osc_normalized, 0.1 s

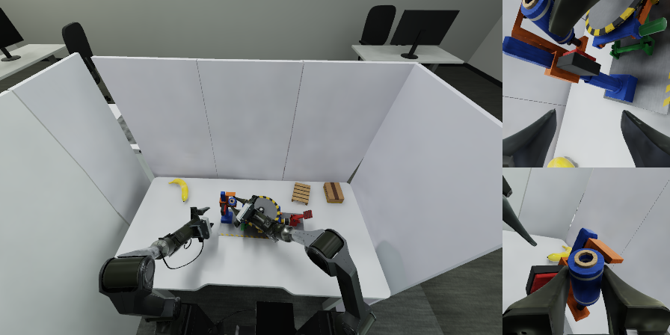R 395 126 196, 59 81 -2, 74 -52 42, 32. L 345 233 145, 80 -40 -45, -56 -22 -80, 69. Camera -95 19 944, 68 4 -73, 5 -100 0

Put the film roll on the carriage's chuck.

[0.000, 0.000, -0.017, -0.008, 0.015, 0.010, 0.61, 0.000, 0.000, 0.000, 0.000, 0.000, 0.000, -0.40]
